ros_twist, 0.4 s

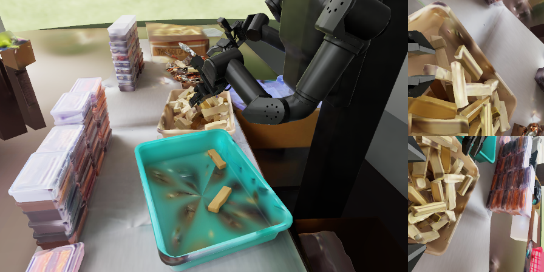R 261 -428 281, 75 33 -58, 39 -92 -2, 107. L 373 -170 178, 40 -50 -77, -81 -58 -4, 32. Camera 468 883 688, -11 -83 -54, -99 13 0

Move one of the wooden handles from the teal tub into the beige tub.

right_twist: {linear: {x: 0.000, y: 0.000, z: 0.000}, angular: {x: 0.00, y: 0.00, z: 0.00}}
right_gripper: {position: 0.107}
left_twist: {linear: {x: 0.084, y: -0.014, z: -0.122}, angular: {x: -0.11, y: 0.18, z: 0.27}}
left_gripper: {position: 0.038}
